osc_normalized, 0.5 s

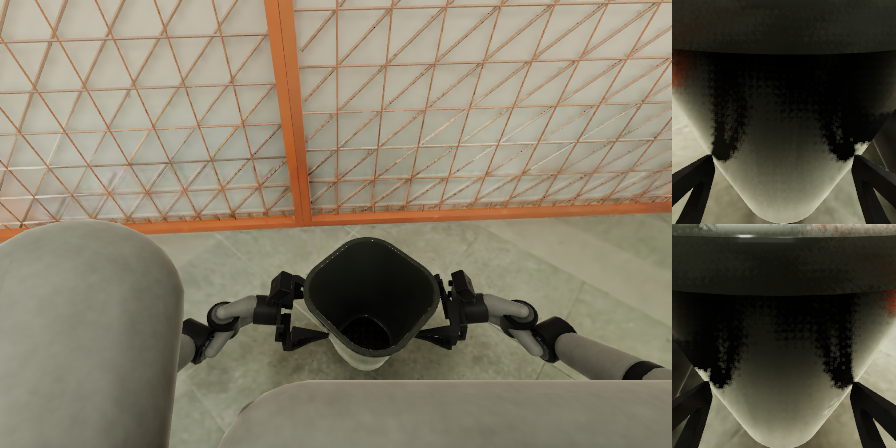R 391 -91 185, 2 98 -19, 100 -2 0, 87. L 390 93 183, 3 -98 -20, -100 -3 1, 88. Base. Camera 65 60 798, 68 1 -73, 0 -100 -1

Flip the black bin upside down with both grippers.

[0.000, 0.000, 0.000, 0.000, 0.000, 0.000, -0.88, 0.000, 0.000, 0.000, 0.000, 0.000, 0.000, -0.89, 0.150, 0.013, 0.049]
